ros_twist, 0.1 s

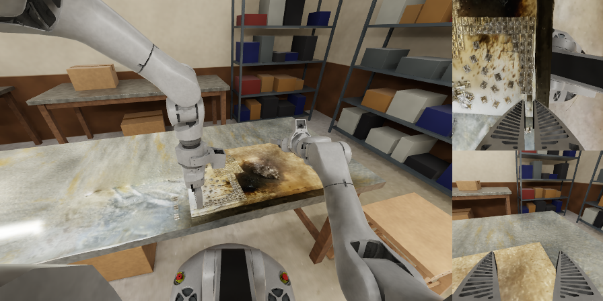R 519 -248 112, 91 -2 -42, -1 -100 2, 119. L 192 120 52, 0 0 -100, -96 -29 0, 16. Base. Camera -235 24 547, 84 0 -55, 0 -100 0

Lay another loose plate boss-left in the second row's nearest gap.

right_twist: {linear: {x: 0.000, y: 0.000, z: 0.000}, angular: {x: 0.00, y: 0.00, z: 0.00}}
right_gripper: {position: 0.119}
left_twist: {linear: {x: 0.066, y: 0.021, z: 0.029}, angular: {x: 0.00, y: -0.04, z: 0.62}}
left_gripper: {position: 0.017}
cmd_vel: {linear: {x: 0.000, y: 0.000}, angular: {z: 0.00}}
